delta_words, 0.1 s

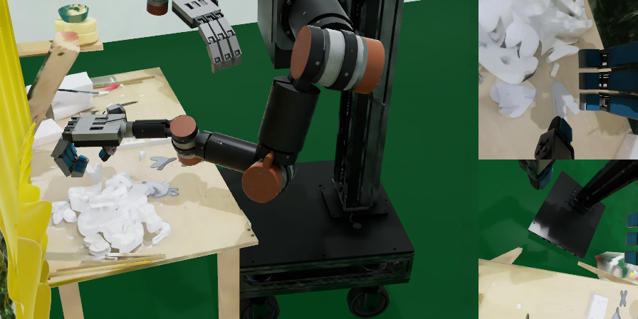R -73 959 2027, 3 99 14, -3 -13 99, 139, tips -101 -33 150, -163 -199 128, -133 -217 126, -103 -233 125. L -383 1066 1560, -3 100 -2, -90 -3 -44, 23, tips -99 68 134, -92 104 129, -65 118 126, -37 129 118. Base. Camera 1107, 0 56 83, 100 0 0

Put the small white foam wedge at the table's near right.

R right 0 tipaway 0 open 2t500499500i500500500m501501500r500501500 L up 7 away 1 tipaway 0 open 5i499502501m498503502r499502502 B500500500
